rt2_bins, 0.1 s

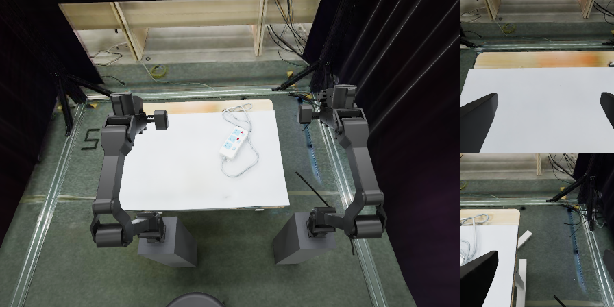R 360 -307 300, 79 1 -61, 1 -100 0, 86. L 353 314 297, 78 1 -63, 1 -100 -1, 86. Camera -196 16 982, 49 0 -87, -3 -100 -1

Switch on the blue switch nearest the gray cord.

0 128 132 126 128 130 129 118 128 128 128 128 128 128 0
